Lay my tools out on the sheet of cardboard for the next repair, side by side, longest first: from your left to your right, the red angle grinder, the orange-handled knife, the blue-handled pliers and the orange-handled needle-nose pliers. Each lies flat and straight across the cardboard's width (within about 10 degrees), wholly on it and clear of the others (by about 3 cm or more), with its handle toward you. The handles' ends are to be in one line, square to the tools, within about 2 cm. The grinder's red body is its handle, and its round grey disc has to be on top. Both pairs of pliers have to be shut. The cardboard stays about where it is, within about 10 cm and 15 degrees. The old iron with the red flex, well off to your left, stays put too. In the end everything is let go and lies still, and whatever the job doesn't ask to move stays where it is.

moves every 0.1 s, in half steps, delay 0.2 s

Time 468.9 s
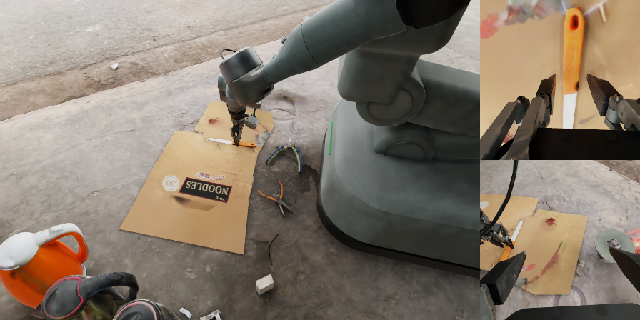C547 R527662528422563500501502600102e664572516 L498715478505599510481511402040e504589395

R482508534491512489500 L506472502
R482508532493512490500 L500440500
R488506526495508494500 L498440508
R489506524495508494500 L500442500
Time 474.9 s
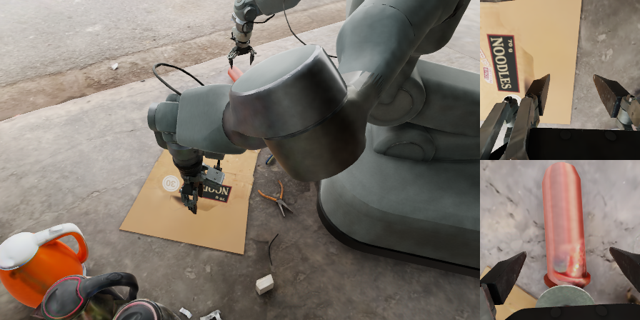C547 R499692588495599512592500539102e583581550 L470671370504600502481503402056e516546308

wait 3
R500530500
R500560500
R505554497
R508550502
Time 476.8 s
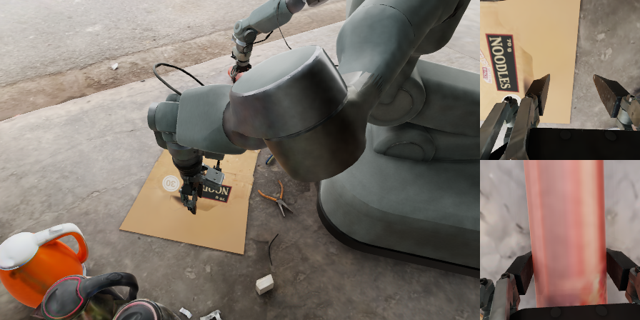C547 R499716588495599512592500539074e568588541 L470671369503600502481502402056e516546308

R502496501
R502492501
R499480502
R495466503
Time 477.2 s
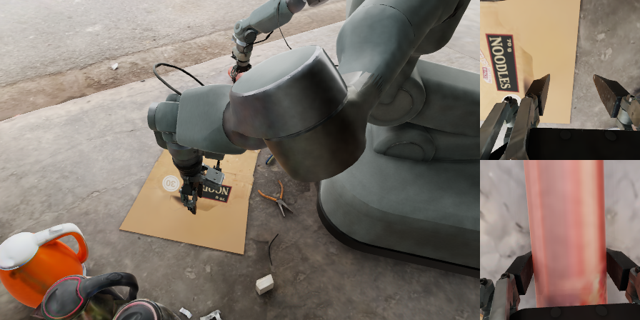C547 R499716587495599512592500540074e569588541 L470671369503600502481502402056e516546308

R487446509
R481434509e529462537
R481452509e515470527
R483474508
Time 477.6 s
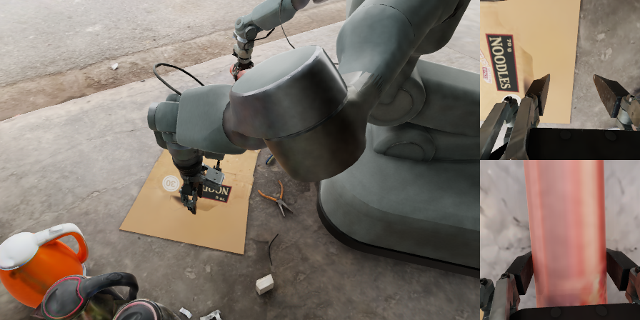C547 R502710587497599512592499539074e573586544 L470671369503600502481502402056e516546308

R484486506
R485488508
R487488511
R487488511
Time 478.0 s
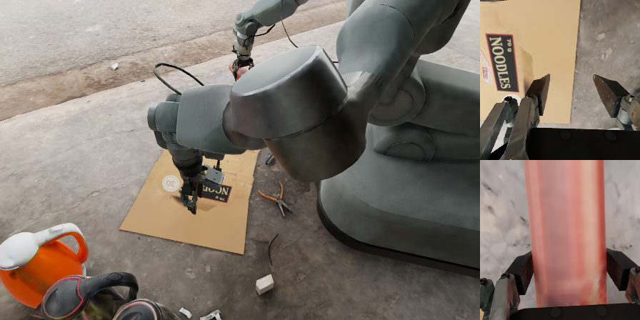C547 R501707586496599512592499540074e575583547 L470671369503600502481502402056e516546308

R487488509
R492492506
R496496505
R498498501
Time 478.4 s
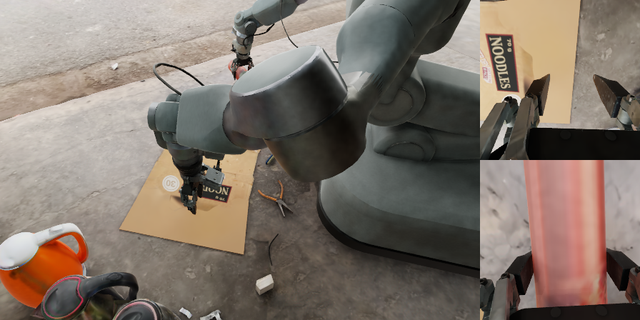C547 R500706587495599512592500540074e575583547 L470671369503600502481502402056e516546308

R496498499
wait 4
R498498491500492500490
R497496480500484500490
R497496466500474500490
R500498456499466498490
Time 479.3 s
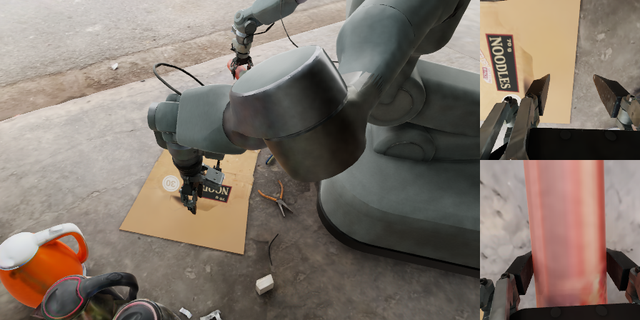C547 R498705587494599513591500542074e576582548 L470671369503600502481502402056e516546308

R500500448499462498490
R499498446498460499490e509474519
R499498446498458499490e505470520
R500498450501458498490
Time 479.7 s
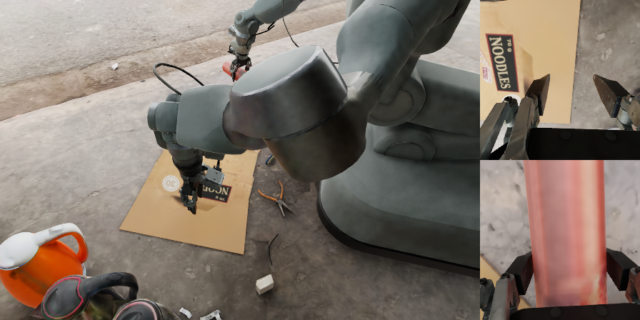C547 R497704579491599511578500562074e578579550 L470671369503600502481502402056e516546308

R496496451501460498490
R495498446500460500490
R493498444498460499490
R495500444499460498490e482470511
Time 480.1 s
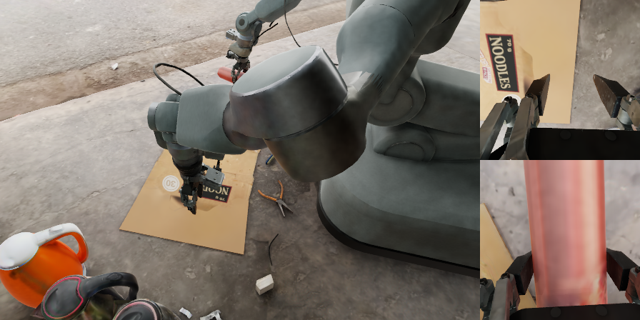C547 R497703569489599508557499582074e579575553 L470671369503600502481502402056e516546308

R494500448500460500490e476468512
R495500453500458500490
R497502451501460498490
R498502449501460498490
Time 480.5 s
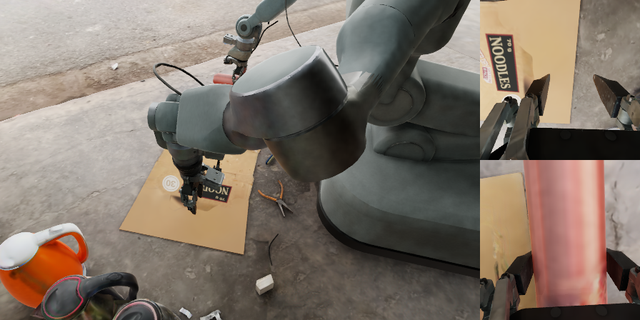C547 R495703558487599504531500595074e576570555 L470671369503600502481502402056e516546308

R493502444498460499490e470476502
R494502442498460499490e464474502
R494502448501458498490
R496502449501460498490
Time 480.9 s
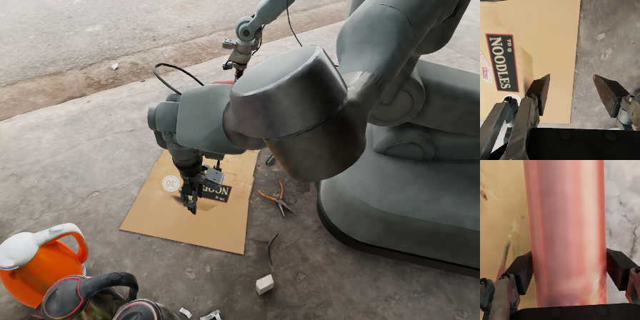C547 R495703549486599501503500600074e573567555 L470671369503600502481502402056e516546308

R495502446498460499490
R493502444498460499490
R493502446500460500490e457478492
R493502446500460500490e451476490
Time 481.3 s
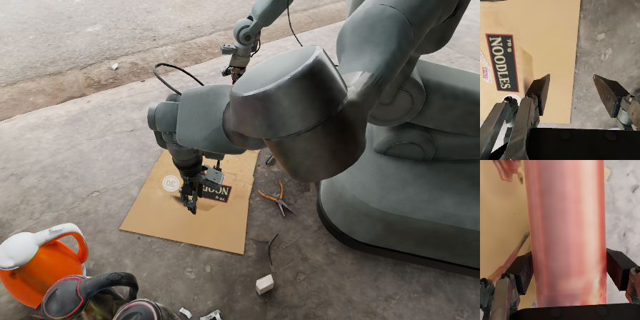C547 R494703540487599497474499597074e567564555 L470671369503600502481502402056e516546308

R494500448501460498490
R496502451501460498490
R496502449498460499490
R495502446498460499490
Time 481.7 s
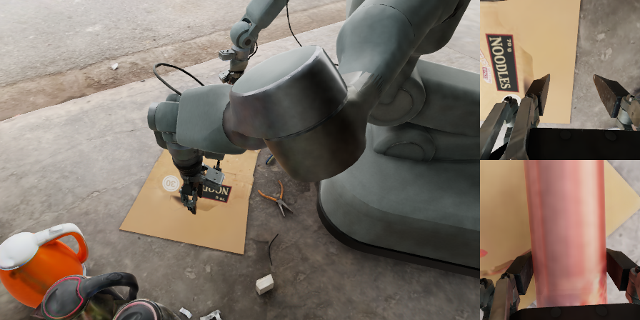C547 R493702530488599494448499585074e560560553 L470671369503600502481502402056e516546308

R494502448500460500490
R494502448500460500490e454486478
R495502446501460498490e453486476
R496502449501460498490
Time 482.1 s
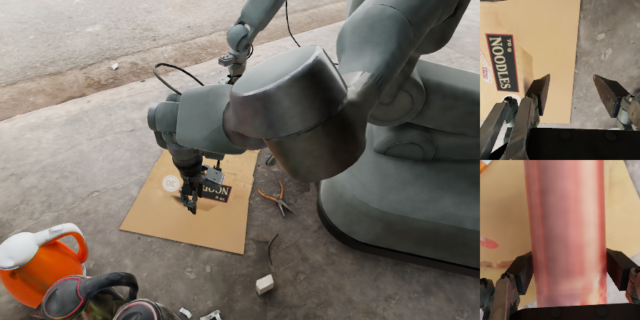C547 R492703521490599490426499567074e553559550 L470671369503600502481502402056e516546308

R494502450500460500490
R495502453500460500490
R495502453501460498490
R493502452501460498490
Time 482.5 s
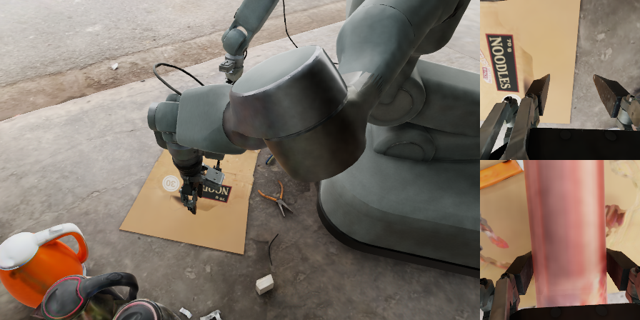C547 R491703511494599488410499543074e545557545 L470671369503600502481502402056e516546308

R491502454500460500490
R492502454500460500490
R494502455502460501490
R492502454502460499490
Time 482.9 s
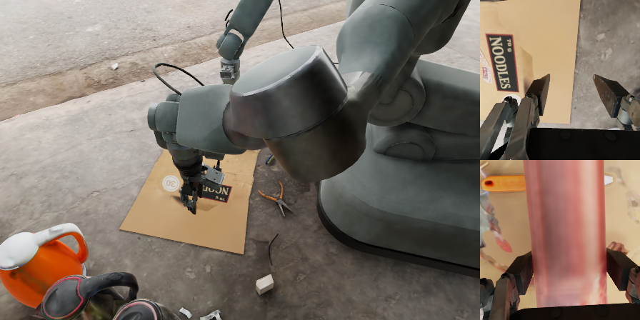C547 R490702502498599486401500515074e538556540 L470671369503600502481502402056e516546308

R493502452501460498490
R491502454500462500490e474508467
R492502456502462501490e478510469
R493504452500462500490
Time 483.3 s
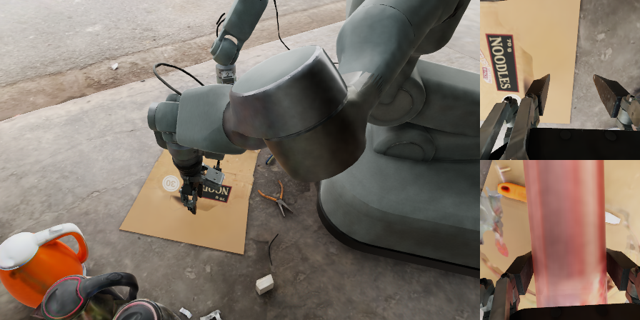C547 R489702492502599486401500486074e531556532 L470671369503600502481502402056e516546308

R496504443498460499490
R496504449501460498490
R493502458502460499490
R488502457502460501490
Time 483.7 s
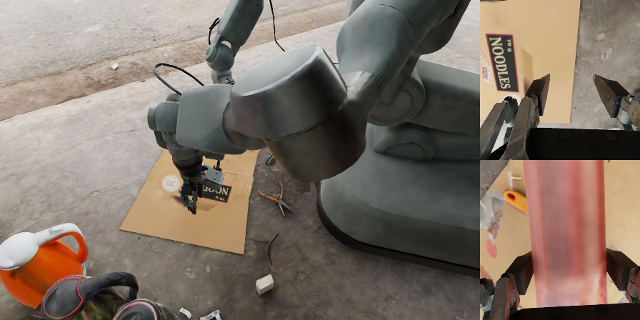C547 R488703483505599487409500459074e526557526 L470671369503600502481502402056e516546308

R488502455502462501490e483514464
R491502454502462501490e489520468
R494506450498462499490
R496506443498460499490
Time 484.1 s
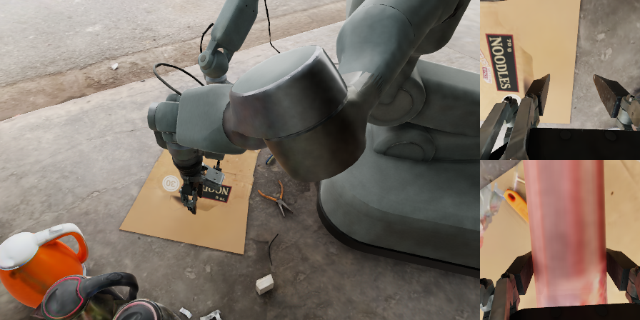C547 R485702475509599491425500434074e521558517 L470671369503600502481502402056e516546308

R495508446500460500490
R495510453502462501490e493528460
R494512455502462501490e498534464
R497512447499462498490
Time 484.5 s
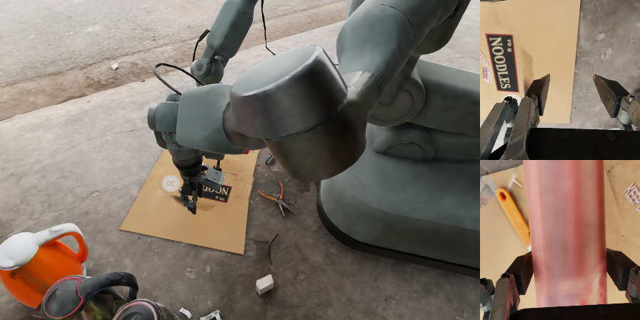C547 R484703466511599493447500415074e518560509 L470671369503600502481502402056e516546308

R496514441498462499490
R494518450500466500490e501536454
R499518475502478499490e509538478
R500524485
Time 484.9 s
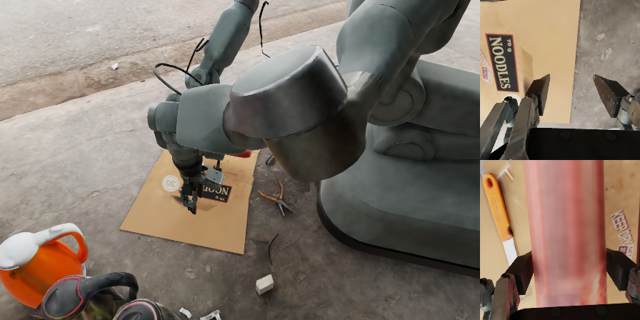C547 R482704456512599496473500404074e517565501 L470671369503600502481502402056e516546308

R499526489
R503526490
R504522493e516532496
R504520495500498500490e517532499
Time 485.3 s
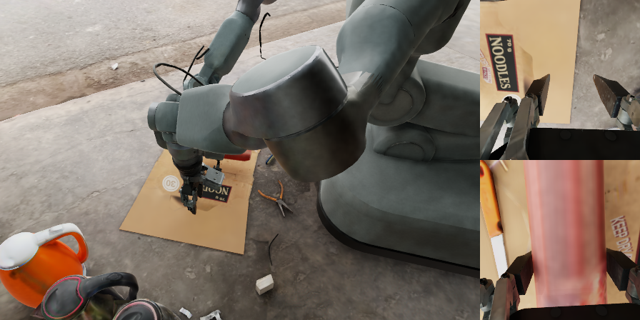C547 R481708454513599497478500402074e518571497 L470671369503600502481502402056e516546308

R505518491
R505516491
R503516490
R503514490
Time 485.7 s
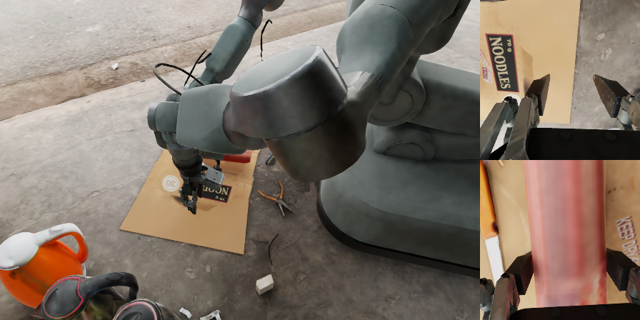C547 R481712455513599497479500402074e521575497 L470671369503600502481502402056e516546308

R505510491e509518496
R504506493e508514500
R505502491
R505502491
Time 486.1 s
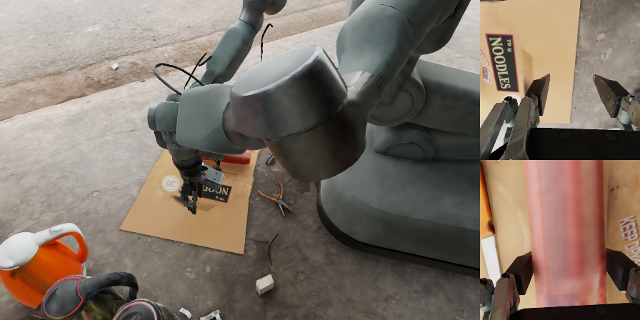C547 R481713455513599498479500402074e522577496 L470671369503600502481502402056e516546308

R504502493
R505502491
R504502493
R504502495
hold
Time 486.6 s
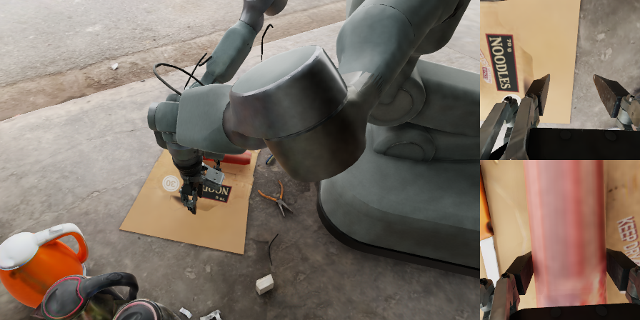C547 R481713454513599497479500402074e522578496 L470671369503600502481502402056e516546308

hold
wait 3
R500500500500498500524
R500500500500498500524
R499500502500498500521
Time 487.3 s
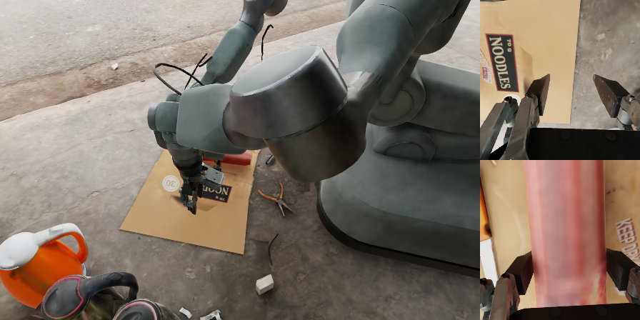C547 R482714453513599497479500402075e522578495 L470671369503600502481502402056e516546308

R507506506500500500507
R507506506
R508506502
R506504500
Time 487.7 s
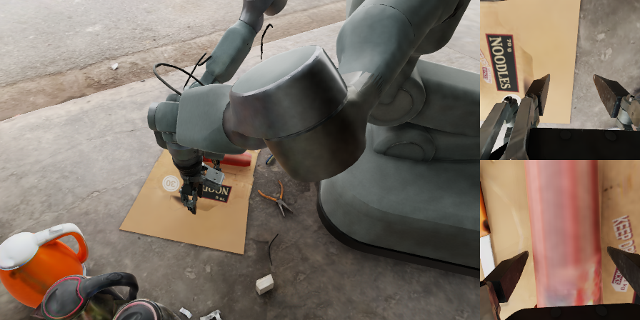C547 R481713453512599497479500402097e522577496 L470671369503600502481502402056e516546308

R504464499
R502426499
R509400482498510499500
R530396463494518498500e510466574
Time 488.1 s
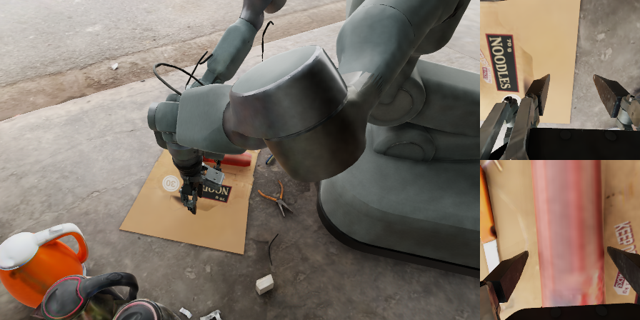C547 R482710454513599498479500402097e522576499 L470671369503600502481502402056e516546308

R552430449492522498500e525498564
R558464442490528497500
R557486448491522495500
R552492457493522496500
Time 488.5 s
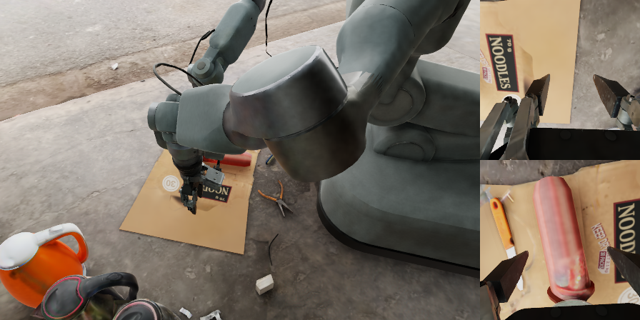C547 R488694448513599494465498406097e523570511 L470671369503600502481502402056e516546308

R553494455493528496500
R552498459493524496500e530534517
R552498459493524494500e533540516
R555498453493528494500
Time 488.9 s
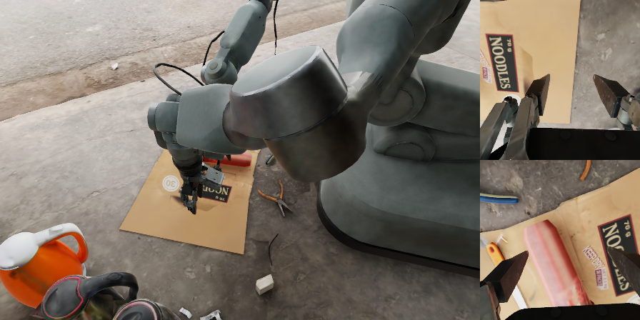C547 R499693439514598486448495415097e527574515 L470671369503600502481502402056e516546308

R550498458493522494500
R550502458493522494500
R550508458493528494500
R551510461494524492500
